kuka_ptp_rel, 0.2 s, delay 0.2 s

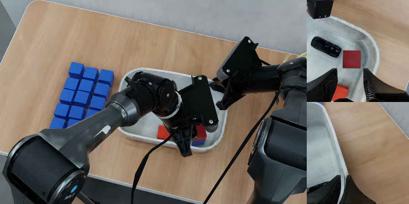R joints -10 111 -68 52 60 -105, 379 -50 68, 15 66 -73, 94 -33 -11, 10. L joints -26 82 -47 -20 46 52, 240 -15 91, 14 -34 -93, -90 -43 3, 39. Camera -115 -28 959, 41 11 -90, 26 -97 0

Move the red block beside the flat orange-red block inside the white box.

R: GRIP(5.2)
L: PTP_REL {A1 -0.95, A2 0.59, A3 -0.28, A4 -0.13, A5 -0.70, A6 -0.15}
L: GRIP(38.0)
